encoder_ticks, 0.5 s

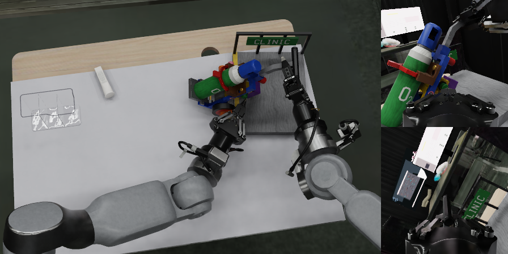R joints -50 38 -6 103 115 25 10, 630 -266 195, 99 9 -13, -8 -43 -90, 15. L joints 4 -75 73 -79 -58 -9 -38, 595 -177 81, 79 -57 -22, -61 -77 -19, 0. Camera 107 29 1270, 35 -5 -94, -14 -99 0
1482,2475,1978,3222,3357,2338,2162,15,2098,1190,2883,1152,1390,1943,1615,0

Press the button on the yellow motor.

1482,2475,1978,3222,3357,2338,2162,8,2104,1204,2888,1114,1400,1946,1580,0
